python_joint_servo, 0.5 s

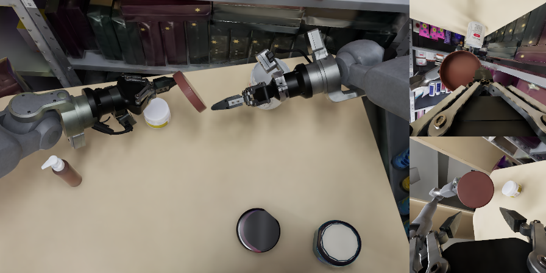R joints 31 70 -104 64 123 -25 -70, 458 112 171, -36 91 -18, 48 1 -88, 88. L joints 144 16 -77 -100 94 19 -31, 507 193 173, 55 -81 -22, 79 59 -20, 1. Camera 97 78 928, 36 5 -93, 14 -99 0
right.servo_j([0.539, 1.214, -1.814, 1.112, 2.153, -0.436, -1.219])
right.gripper.move(0.088)
left.servo_j([2.509, 0.273, -1.347, -1.747, 1.637, 0.331, -0.543])
left.gripper.move(0.001)

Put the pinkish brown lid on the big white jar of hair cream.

right.servo_j([0.532, 1.227, -1.805, 1.123, 2.169, -0.427, -1.193])
left.servo_j([2.508, 0.275, -1.347, -1.746, 1.636, 0.330, -0.544])
left.gripper.move(0.000)
